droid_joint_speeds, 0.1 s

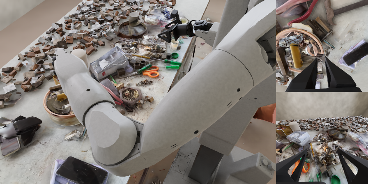R joints 30 -4 -4 125 -5 -27 1, 452 -260 194, 93 -1 -36, -1 -100 1, 89. L joints 46 57 -62 -90 -22 -4 80, 572 328 158, -2 -3 -100, -83 56 0, 22. Camera 52 754 904, 32 -59 -74, -88 -48 0

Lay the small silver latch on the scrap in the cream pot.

[0.00, 0.00, 0.00, 0.00, 0.00, 0.00, 0.00, 0.01, 0.16, -0.33, -0.03, 0.43, -0.08, -0.17, 0.01, 1.00]
